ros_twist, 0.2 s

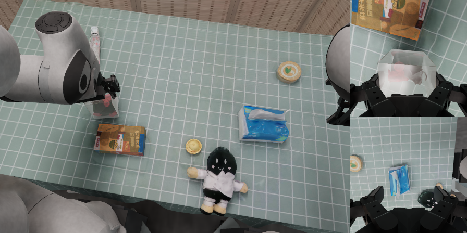R 330 -261 312, -1 -1 -100, -100 3 1, 85. L 359 311 89, 1 0 -100, -33 95 -1, 78. Camera 28 23 827, 38 6 -92, 16 -99 0

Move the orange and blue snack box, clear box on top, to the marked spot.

right_twist: {linear: {x: 0.000, y: 0.000, z: 0.000}, angular: {x: 0.00, y: 0.00, z: 0.00}}
right_gripper: {position: 0.085}
left_twist: {linear: {x: -0.004, y: -0.001, z: 0.043}, angular: {x: 0.03, y: -0.02, z: -0.01}}
left_gripper: {position: 0.038}
